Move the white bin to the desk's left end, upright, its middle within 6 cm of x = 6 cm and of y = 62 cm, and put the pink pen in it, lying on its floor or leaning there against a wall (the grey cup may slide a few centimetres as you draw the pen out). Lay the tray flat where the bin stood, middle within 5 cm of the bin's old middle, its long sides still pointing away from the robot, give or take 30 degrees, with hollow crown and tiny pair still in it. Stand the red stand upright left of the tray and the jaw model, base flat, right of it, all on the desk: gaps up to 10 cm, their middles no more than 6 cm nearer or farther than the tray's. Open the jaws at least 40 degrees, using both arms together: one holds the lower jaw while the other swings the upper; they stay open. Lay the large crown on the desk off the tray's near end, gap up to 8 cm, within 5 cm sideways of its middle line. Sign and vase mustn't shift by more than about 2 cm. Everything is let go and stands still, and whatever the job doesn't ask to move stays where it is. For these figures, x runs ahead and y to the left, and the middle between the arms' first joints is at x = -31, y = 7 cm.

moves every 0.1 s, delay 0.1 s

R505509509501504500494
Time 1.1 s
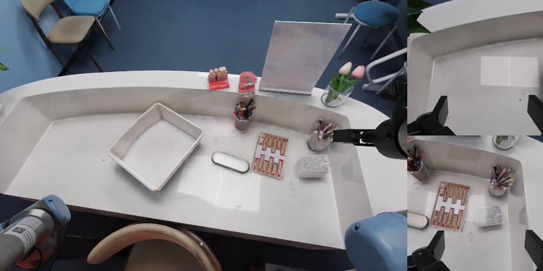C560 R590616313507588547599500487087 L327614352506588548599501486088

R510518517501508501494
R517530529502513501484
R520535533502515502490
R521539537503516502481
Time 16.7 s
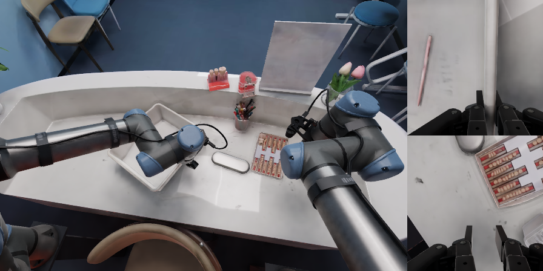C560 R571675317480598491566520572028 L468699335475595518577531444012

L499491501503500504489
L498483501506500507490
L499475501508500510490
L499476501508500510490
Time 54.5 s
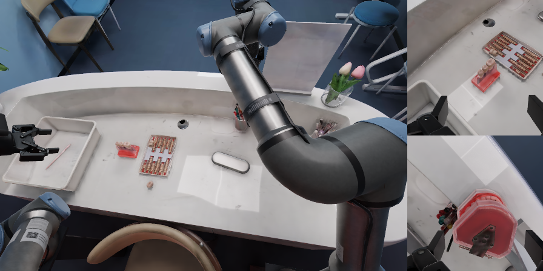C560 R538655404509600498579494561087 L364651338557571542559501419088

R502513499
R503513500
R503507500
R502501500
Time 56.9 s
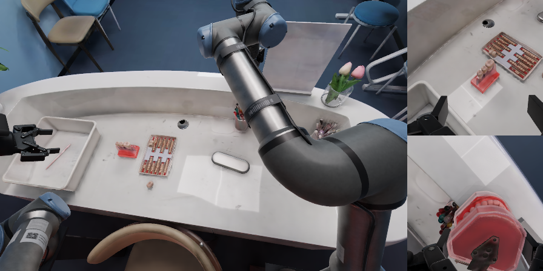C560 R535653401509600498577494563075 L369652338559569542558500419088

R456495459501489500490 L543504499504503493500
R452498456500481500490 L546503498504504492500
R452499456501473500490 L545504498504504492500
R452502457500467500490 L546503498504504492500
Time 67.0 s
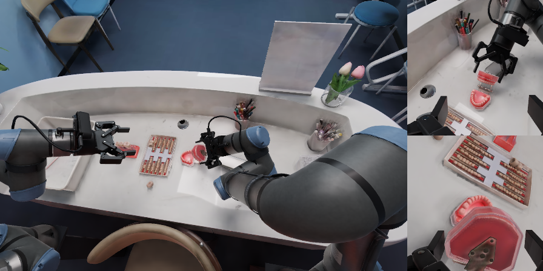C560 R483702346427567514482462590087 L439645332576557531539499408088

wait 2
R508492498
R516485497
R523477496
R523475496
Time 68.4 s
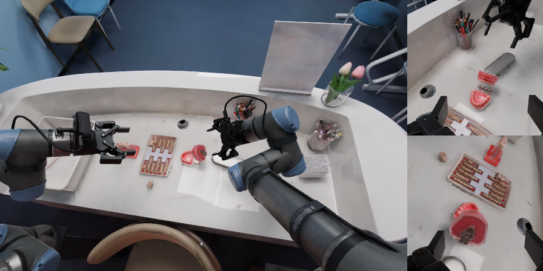C560 R498671343427567513482462590087 L439645332576557531539499408088

hold
hold
hold
hold
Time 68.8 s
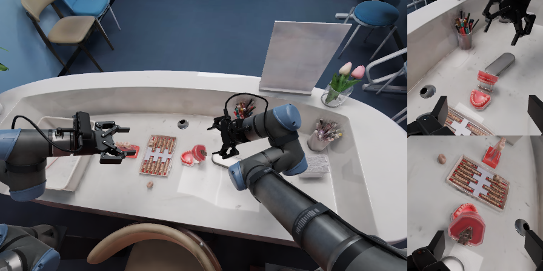C560 R498671343427567513482462590087 L439645332576557531539499408088

hold
hold
hold
hold
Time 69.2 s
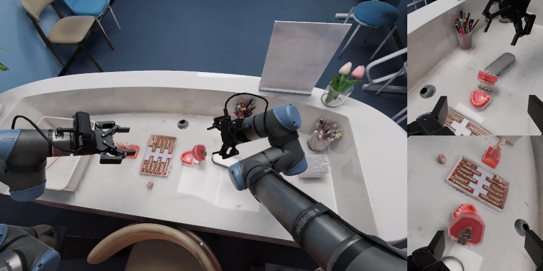C560 R498671343427567514482461590087 L439645332576557531539499408088

hold
hold
hold
hold
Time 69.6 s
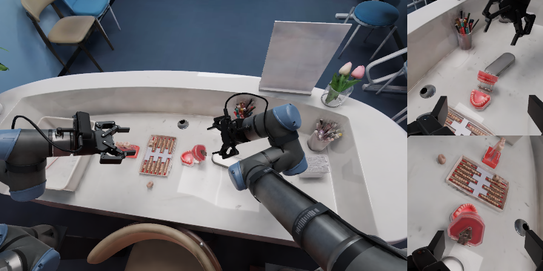C560 R498671343427567514482462590087 L439645332576557531539499408088

done
